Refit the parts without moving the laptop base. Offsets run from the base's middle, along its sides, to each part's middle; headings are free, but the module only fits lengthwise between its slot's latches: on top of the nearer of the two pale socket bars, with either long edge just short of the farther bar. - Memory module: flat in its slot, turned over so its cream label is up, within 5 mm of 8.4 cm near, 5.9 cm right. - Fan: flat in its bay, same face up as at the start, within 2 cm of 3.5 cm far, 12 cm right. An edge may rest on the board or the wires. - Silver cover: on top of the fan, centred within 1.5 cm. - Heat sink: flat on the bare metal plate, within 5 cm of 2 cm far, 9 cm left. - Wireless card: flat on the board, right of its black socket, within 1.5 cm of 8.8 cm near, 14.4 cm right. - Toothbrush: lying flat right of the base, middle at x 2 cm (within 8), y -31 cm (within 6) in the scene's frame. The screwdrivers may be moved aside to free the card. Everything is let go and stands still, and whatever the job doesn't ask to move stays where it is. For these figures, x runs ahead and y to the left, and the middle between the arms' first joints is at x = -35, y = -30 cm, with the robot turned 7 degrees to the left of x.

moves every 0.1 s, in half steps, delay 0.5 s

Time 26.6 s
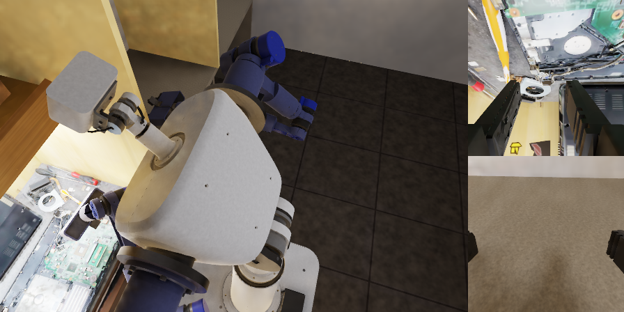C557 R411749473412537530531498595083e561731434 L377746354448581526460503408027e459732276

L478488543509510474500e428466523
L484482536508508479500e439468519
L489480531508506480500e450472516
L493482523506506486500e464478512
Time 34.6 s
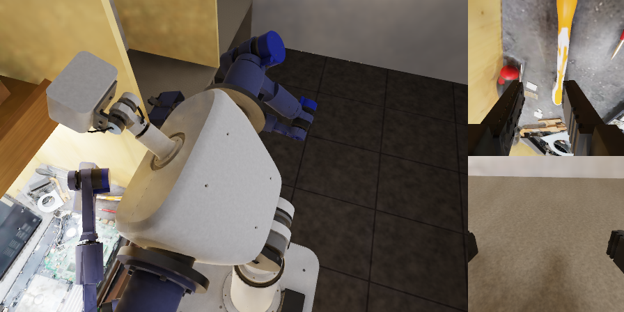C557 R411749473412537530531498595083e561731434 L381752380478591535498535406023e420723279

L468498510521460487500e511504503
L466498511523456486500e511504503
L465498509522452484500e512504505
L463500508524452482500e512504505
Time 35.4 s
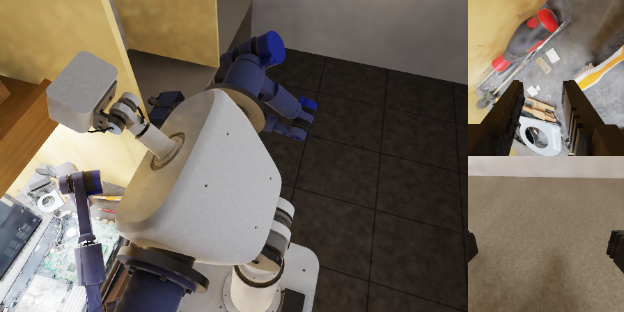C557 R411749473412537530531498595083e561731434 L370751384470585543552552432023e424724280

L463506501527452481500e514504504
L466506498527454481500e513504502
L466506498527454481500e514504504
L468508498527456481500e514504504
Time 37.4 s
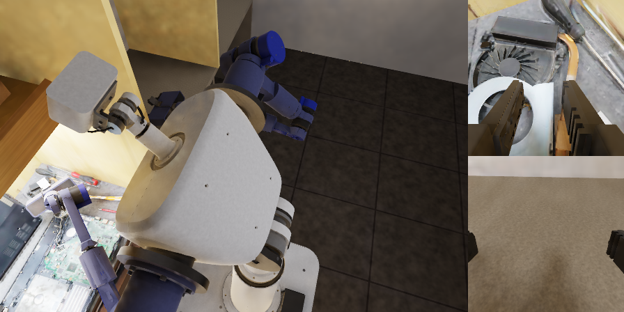C557 R411749473412537530531498595083e561731434 L342756384449570551571500570023e435727283

L505532496500508500500e515508493
L506536494500508500500e517508493
L504518494e509504495
L501504497
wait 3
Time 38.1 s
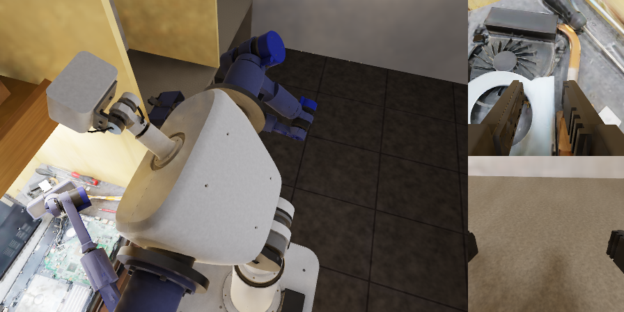C557 R411749473412537530531498595083e561731434 L342761383451569553574500568023e437727283

L500500500500500500494
L500500500500500500494
L500500500500500500489
L500500500500500500490
L500500500500500500492
L500500500500500500494
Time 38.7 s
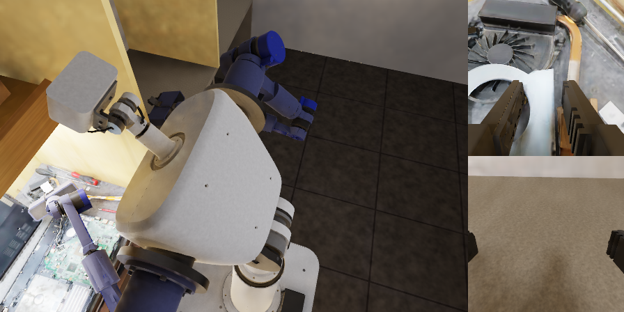C557 R411749473412537530531498595083e561731434 L343761383451569553574500567021e437728282

L500500500500500500495
L500500500500500500495
L500500500500500500495
L500482500500500500504
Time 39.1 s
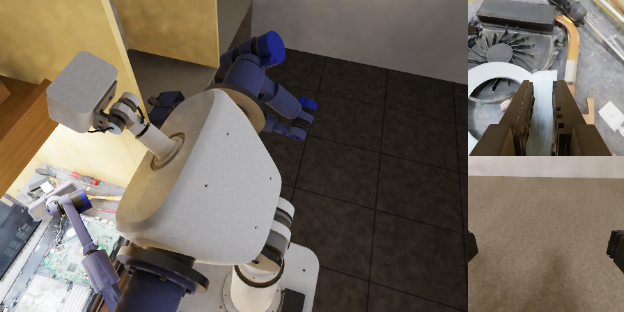C557 R411749473412537530531498595083e561731434 L343761383451569553574500567011e437728282

L500464500
L534452489
L569442480e529518474
L583444476e531520467
L579444473
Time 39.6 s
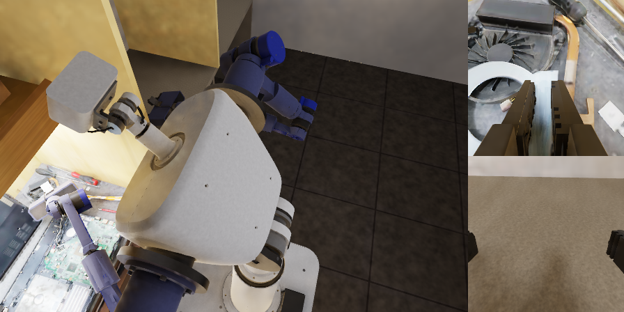C557 R411749473412537530531498595083e561731434 L343760382452570553574500567009e438728282

L543468484
L510494499
hold
hold
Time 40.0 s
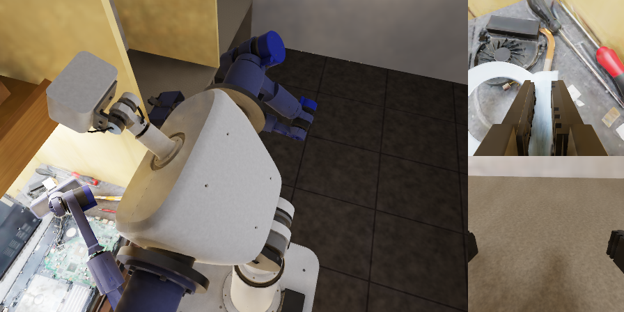C557 R411749473412537530531498595083e561731434 L352749380451569553574500567010e441729280

L494508468499492498500e511506488
L481524388499472492500e541520464
L473546292498450486500e574530436
L484558220495436485500e599530416
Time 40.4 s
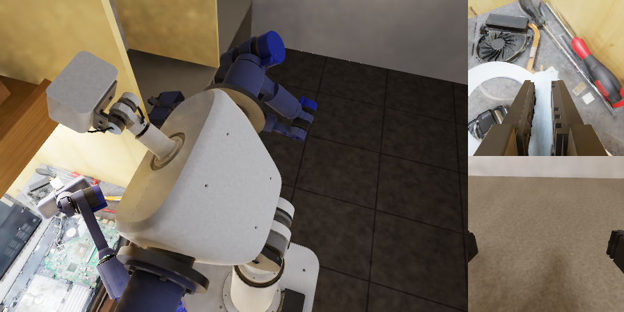C557 R411749473412537530531498595083e561731434 L360744378452569553574500567010e447731278

L504554192491430486500e608522411
L524540221488438489500e593510424
L526520319490462495500e562502451
L514508432495486497500e524500482
L503502491
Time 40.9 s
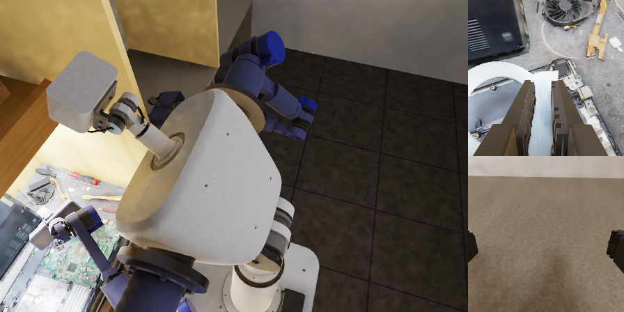C557 R411749473412537530531498595083e561731434 L355751337442574534547496588010e459735267

hold
hold
hold
L501508502e506500498
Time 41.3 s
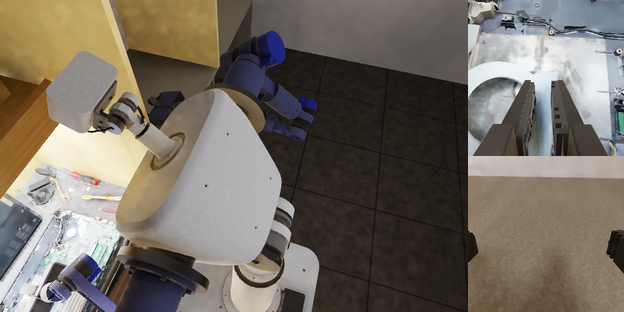C557 R411749473412537530531498595083e561731434 L359757297440579510518501598010e474737256

L504522505e513498496
L504524507e513498496
L503514503e508500498
hold
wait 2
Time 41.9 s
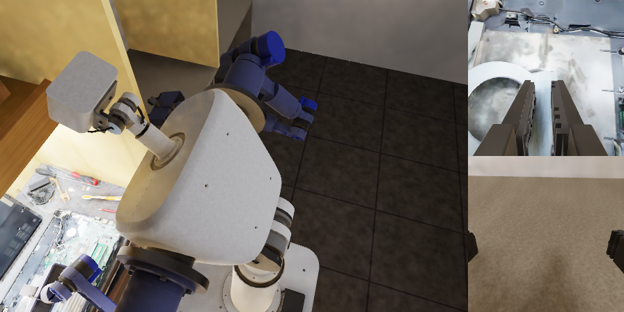C557 R411749473412537530531498595083e561731434 L359757297439579511518500598010e474737255

hold
L500500500500500500514
L500500500500500500513
L500500500500500500506
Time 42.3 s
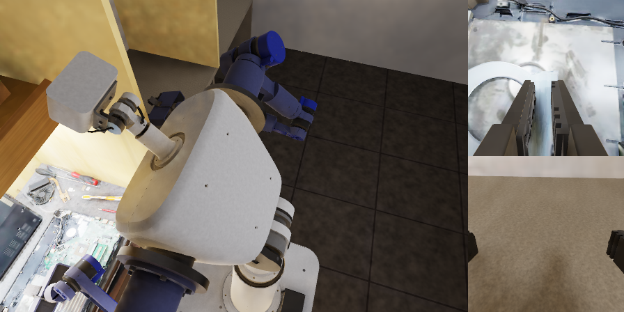C557 R411749473412537530531498595083e561731434 L359760298439579511518500598010e475737255

hold
hold
hold
L500482500
L500464500
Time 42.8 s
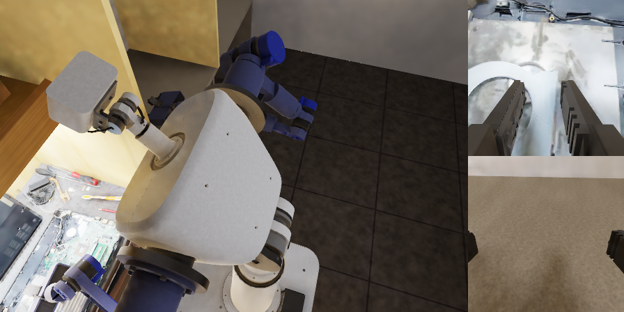C557 R411749473412537530531498595083e561731434 L359760298439579511518500598022e475737255

L497464509500500500494
L495472518500500500494
L497486511
L499496503
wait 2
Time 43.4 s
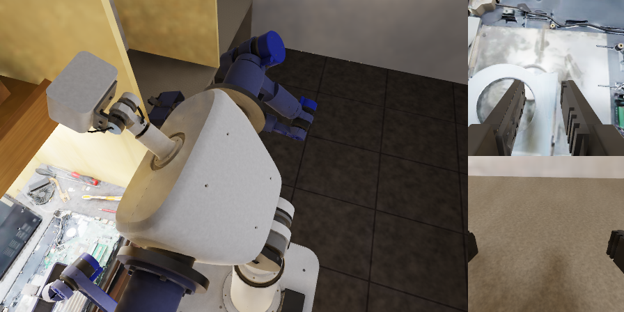C557 R411749473412537530531498595083e561731434 L360755299440579510517500598019e474737257

L495500516503504501500e494500500
L486498561505514503500e474502504
L478494614506528504500e445504513
L473492658506540504500e422502519
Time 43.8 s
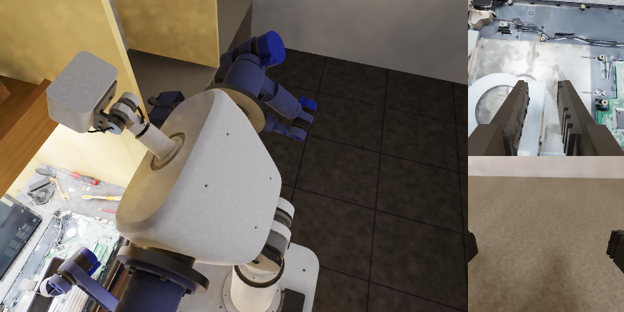C557 R411749473412537530531498595083e561731434 L359753300440579511517500598017e472737259

L475490684508546504500e401498525
L481490695506548504500e387490528
L486496691502550506500e377480529
L490502673499548503500e375470529
L488506647496542501500e378460531
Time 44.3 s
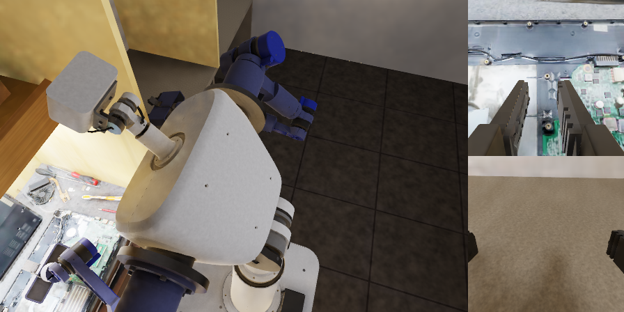C557 R411749473412537530531498595083e561731434 L356753323442577525536497593017e461737262

L479508618494536502500e383452529
L469512586492528501500e395448525
L463510560491520499500e409446523
L460506538493512498500e426452517
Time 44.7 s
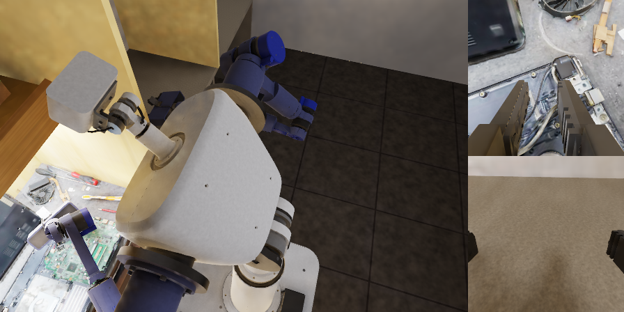C557 R411749473412537530531498595083e561731434 L354754364454576547568496573017e438733267

L465502522496506499500e447462511
L476500510e470478505
L490498503e490492501
hold
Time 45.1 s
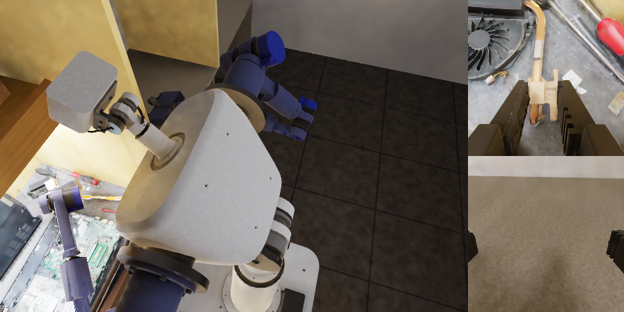C557 R411749473412537530531498595083e561731434 L349757384466579552583499556017e416724273

hold
hold
hold
L501512502e500500500
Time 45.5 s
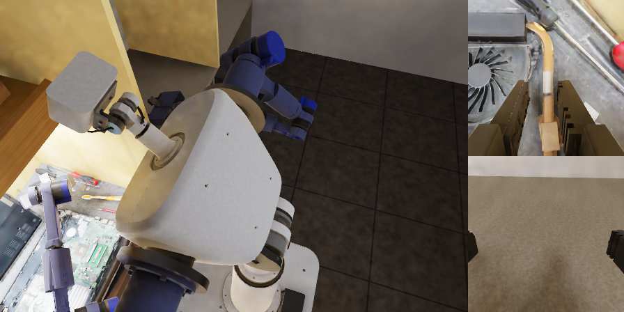C557 R411749473412537530531498595083e561731434 L344758387468580551584500554017e407718275

L506534506500502500500e506504500
L508538506e508506499
L505520503e504502501
hold
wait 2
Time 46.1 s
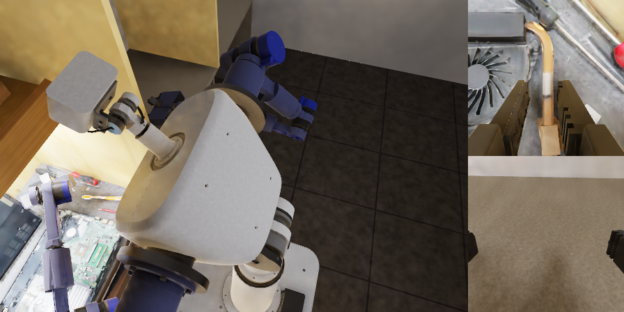C557 R411749473412537530531498595083e561731434 L344759388468580551584500554017e407718275

hold
L502502499500500500483
L502502499498500501483
L500502500498500501493
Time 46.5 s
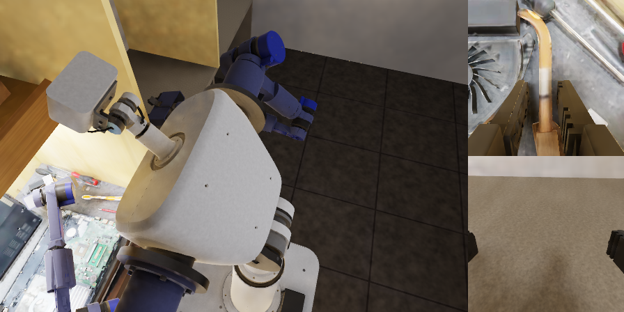C557 R411749473412537530531498595083e561731434 L344762389468579552585500553017e408718275

L500500500500500500493
L502500499500500500493
L502482499
L500464500
L538452494
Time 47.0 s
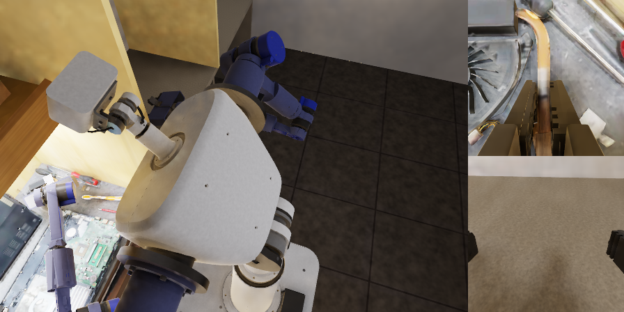C557 R411749473412537530531498595083e561731434 L344762389467579551585500553008e408718275

L576444488
L589448484
L589448484
L590444486
L589444484
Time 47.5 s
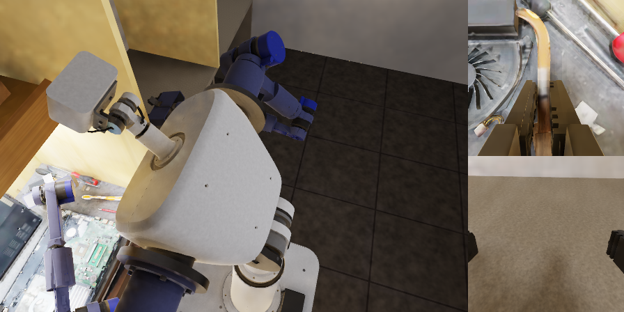C557 R411749473412537530531498595083e561731434 L347756387467580551584501554008e409719274

L550470492
L513494500
hold
hold
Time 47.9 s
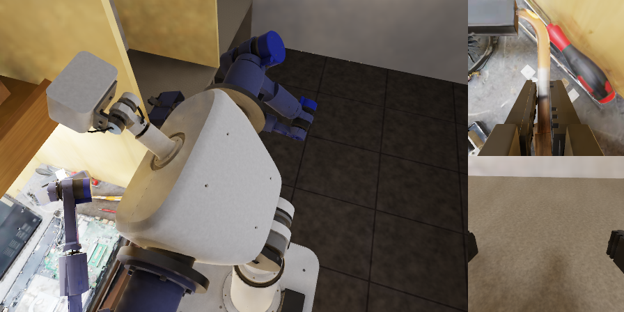C557 R411749473412537530531498595083e561731434 L365746384468580550585500553008e414723272

hold
L494502489502496499493e508506493
L485512454504484499493e529524474
L475524407505468496493e560544451
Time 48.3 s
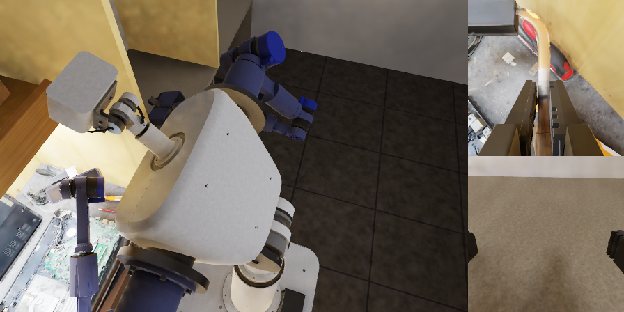C557 R411749473412537530531498595083e561731434 L374741383468580551585500553008e418725272

L466538362506456494493e587554432
L466548322505448496493e609554419
L472552288499442498493e621546411
L484548274495440497493e622532415
L496536285494446500493e610518423
L507526324492458501493e589508438
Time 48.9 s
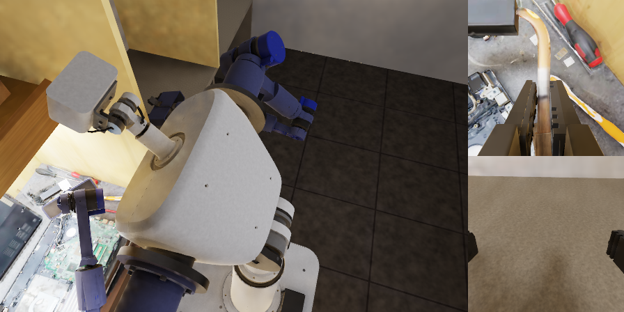C557 R411749473412537530531498595083e561731434 L368745365459579546571496570008e430732263

L508516388494474500493e555502463
L506506458498490501493e520500485
L502502493
hold
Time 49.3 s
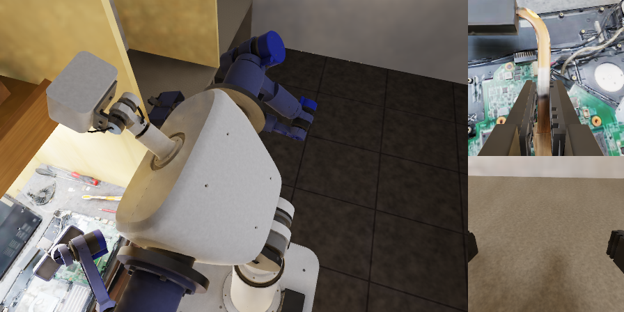C557 R411749473412537530531498595083e561731434 L363753324445579526539497592008e450739248

hold
hold
L499508503e500500500
L495524504e506500500
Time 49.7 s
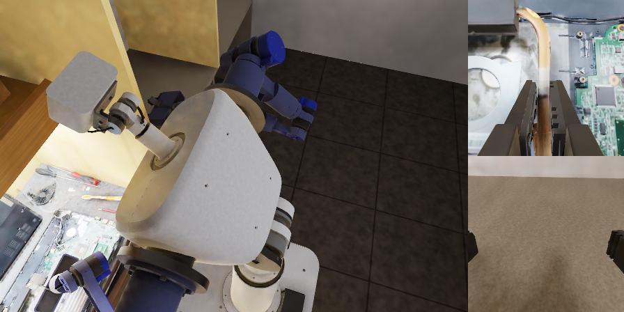C557 R411749473412537530531498595083e561731434 L364756304441580514523500597008e461740240

L496528501500498500493e508500499
L500514500e504500501
hold
hold
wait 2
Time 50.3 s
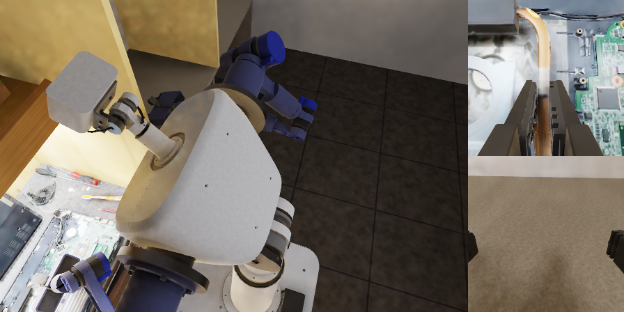C557 R411749473412537530531498595083e561731434 L364758305441579514523500597008e462740240

L500502500500500500514
hold
L500500500500500500496
L500500500500500500491
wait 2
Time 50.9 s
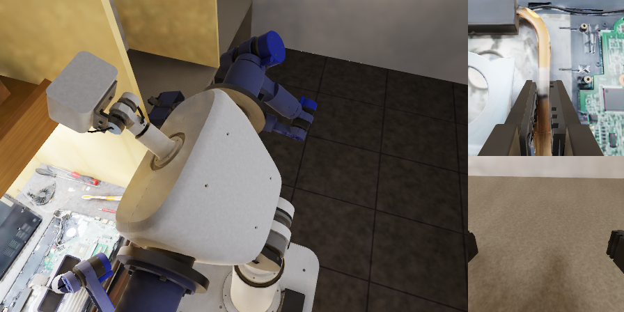C557 R411749473412537530531498595083e561731434 L363759305441579514523500597013e462740240

hold
hold
L500482500
L500464500
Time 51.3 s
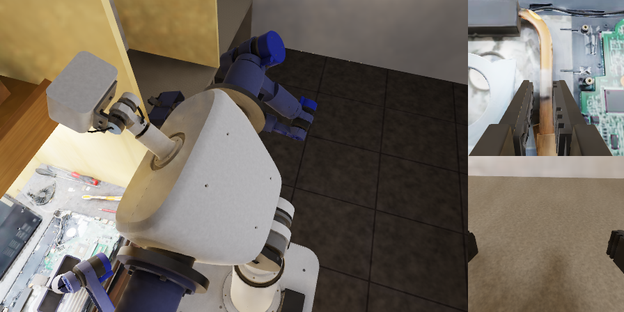C557 R411749473412537530531498595083e561731434 L363759305441579514522500597011e462740240

L491450524
L483442545
L481436552
L482436554
L489462531
L496488508
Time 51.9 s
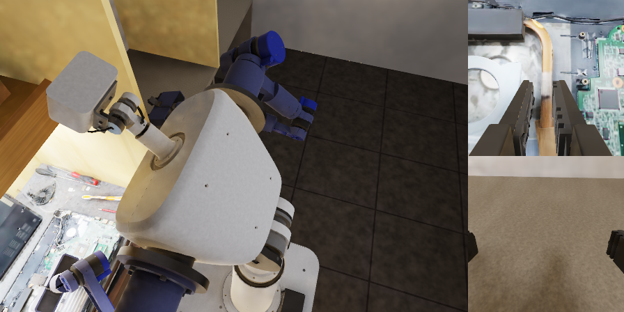C557 R411749473412537530531498595083e561731434 L364755305441580513522500598011e460740243

hold
hold
L497502511500502500500e494498506
L493506542499510498500e481496512
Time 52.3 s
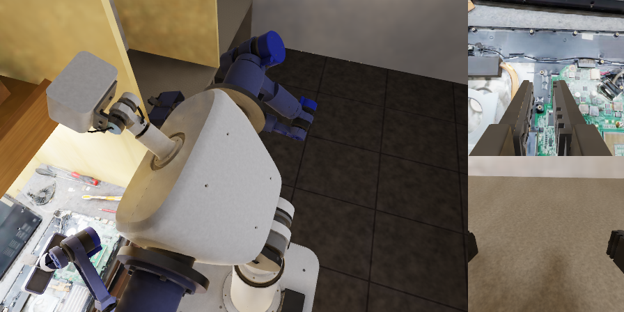C557 R411749473412537530531498595083e561731434 L360742317441579514522499597011e451738255

L488510580497522499500e462492520
L485514612498532501500e448486527
L484518635497536499500e434480536
L484522648495540497500e422472544
L486524654495542497500e415464548
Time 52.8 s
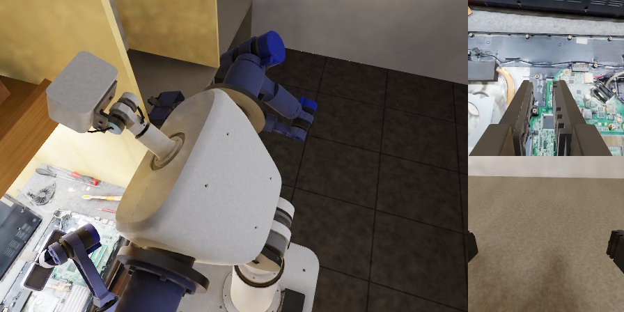C557 R411749473412537530531498595083e561731434 L360743318442580514524500597011e449738257

L486528645494540496500e413456549
L483530631494538494500e413446549
L478526616494534494500e415440548
L468520596494528494500e419432549
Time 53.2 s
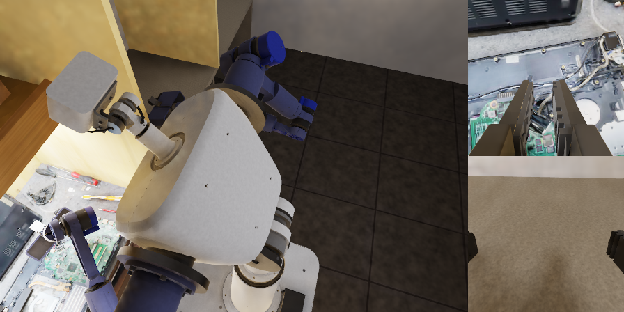C557 R411749473412537530531498595083e561731434 L357748348449582528551502586011e435733265

L457516577496520495500e426430545
L451508558496512495500e437430539
L446500542497508497500e445430539
L447490530499506498500e455438531
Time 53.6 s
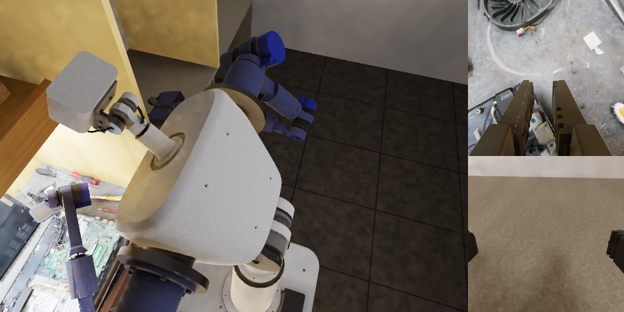C557 R411749473412537530531498595083e561731434 L354755374462585536571502570011e419724274

L452488520e466446526
L462488512499498498500e477458520
L477490505e487474512
L490494503e495490504
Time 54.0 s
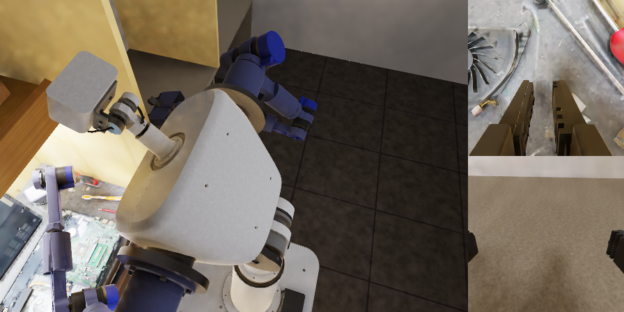C557 R411749473412537530531498595083e561731434 L346759389471588538580501559011e405710283

hold
hold
hold
hold
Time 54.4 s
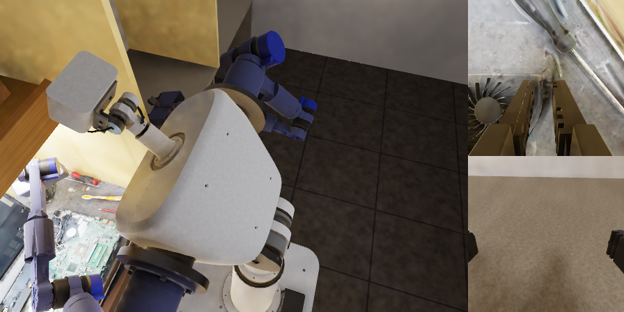C557 R411749473412537530531498595083e561731434 L337758392473589538581500559011e398701288

L503508501499506503500e502504499
L507524502496518508500e506508498
L507524502494518508500e506508498
L504514501497506503500e504504501
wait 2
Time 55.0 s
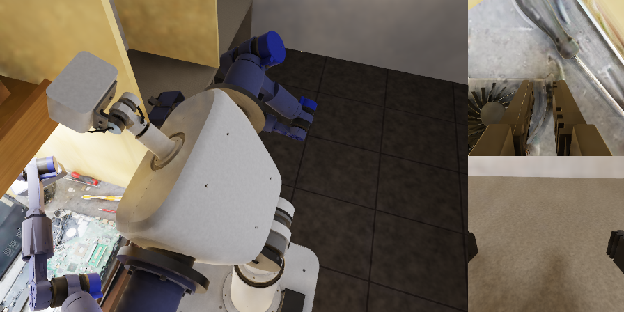C557 R411749473412537530531498595083e561731434 L336757393473588538582501557011e398700289

hold
hold
L499506498e501502497
L500518500e502504499
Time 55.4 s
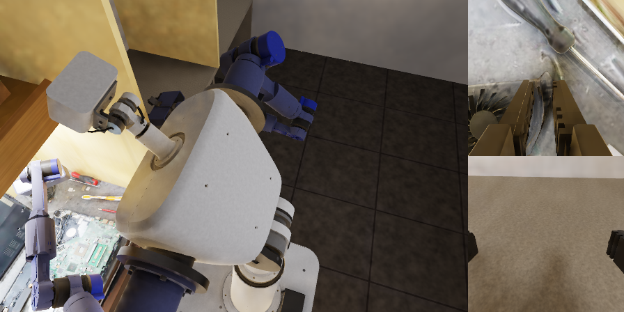C557 R411749473412537530531498595083e561731434 L337761393473588538586505550011e398700289

L500520500e502504499
L499510498e501502497
hold
hold
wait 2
